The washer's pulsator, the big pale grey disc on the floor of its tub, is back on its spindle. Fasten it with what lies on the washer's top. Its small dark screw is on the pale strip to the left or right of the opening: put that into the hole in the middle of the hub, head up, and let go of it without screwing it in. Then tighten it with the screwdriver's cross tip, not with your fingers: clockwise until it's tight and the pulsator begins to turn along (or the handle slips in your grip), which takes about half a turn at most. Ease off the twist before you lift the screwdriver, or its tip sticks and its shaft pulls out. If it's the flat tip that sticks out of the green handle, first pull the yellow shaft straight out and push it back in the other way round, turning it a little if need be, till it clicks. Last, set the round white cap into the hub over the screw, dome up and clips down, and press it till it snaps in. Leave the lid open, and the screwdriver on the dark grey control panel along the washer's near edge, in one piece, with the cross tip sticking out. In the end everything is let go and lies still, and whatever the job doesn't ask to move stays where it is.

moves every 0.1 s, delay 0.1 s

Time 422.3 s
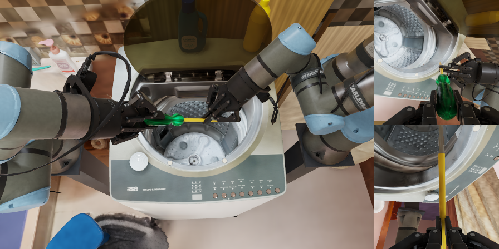C566 R508663326436569467545499411008 L481629311562572531558431543027

R499498500
R499498500
R499498500
R499498500
R499498500
R499498500
R499498500
R499498500
R499498500
R499498500
R499498500
R499498500500500501524
R499498500500500501524
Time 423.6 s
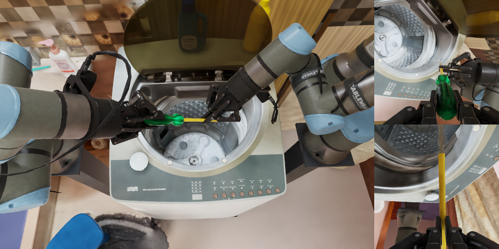C566 R508663326436570467545499411008 L481629311562572531558431543027

R499498500500500501524
R501503500500500499513
R501502500
hold
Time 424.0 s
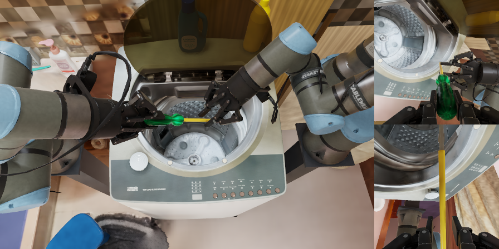C566 R508662325435569467545499411032 L481629311562572531558431543027

hold
hold
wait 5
R504497502
R508492504
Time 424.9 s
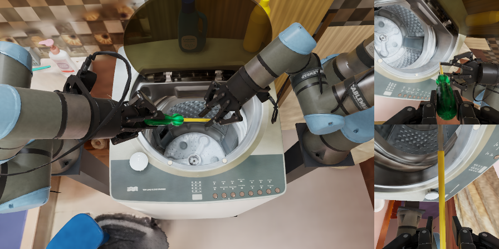C566 R508662325436569467545499411032 L481629311562572531558431543027

R511489506
R511489506
R507491504
R503494502
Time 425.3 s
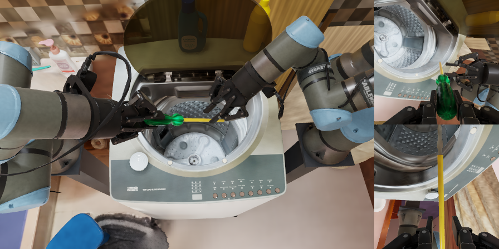C566 R512658327436569467545499411032 L481629311562572531558431543027

R500498501
hold
hold
hold
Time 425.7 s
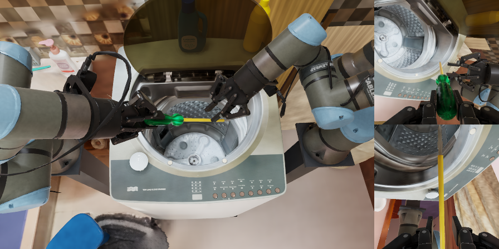C566 R512658328436569467545499411032 L481629311562572531558431543027

hold
R500499500499501500500
R500498500497503499500
R500496501494506497500
R500495502491509495500
R499493502488512494500
R499492502486515493500
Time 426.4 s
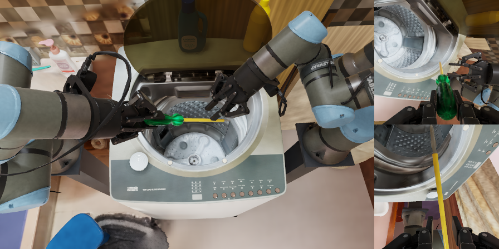C566 R512656328436569467535488407032 L481629311562572531558431543027

R500490503484517491500
R500488504482519490500
R500487504480520490500
R501487503479521489500
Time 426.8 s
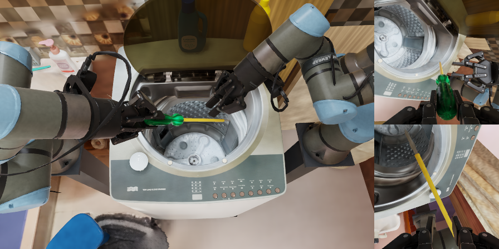C566 R512652329436569466510464407032 L481629311562572531558431543027

R502486504479522489500
R502485504479522489500
R502485505479522489500
R502486504479522489500
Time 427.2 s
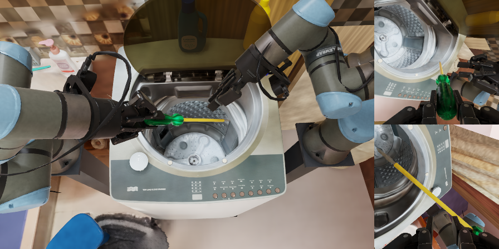C566 R512647331437569465479441422032 L481629311562572531558431543027

R503486504480521489500
R503487504481520490500
R503487504483519491500
R503489503485517492500
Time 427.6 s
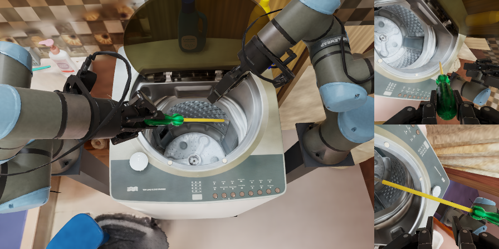C566 R513642332437569465453430447032 L481629311562572531558431543027

R503490503487515493500
R502492502489512494500
R502493502492509495500
R501496501495505497500
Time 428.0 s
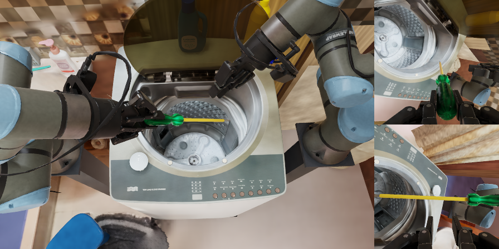C566 R514639333437569465440428466032 L481629311562572531558431543027

R501498501498502499500
hold
hold
hold
